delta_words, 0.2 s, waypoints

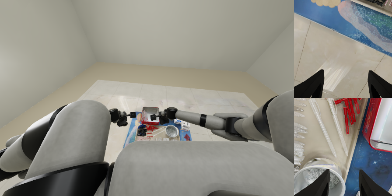R 128 664 357, -8 100 3, -10 -4 99, 33. L -183 630 335, 8 99 12, 25 10 -96, 49. Base. Camera 808, 0 71 70, 100 0 0

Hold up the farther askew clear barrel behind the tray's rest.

R left 13 down 16 near 3 tipnear 1 ccw 7 tipright 2 close 2 L right 3 down 1 near 14 tipnear 3 cw 5 tipleft 2 close 6 B500500500
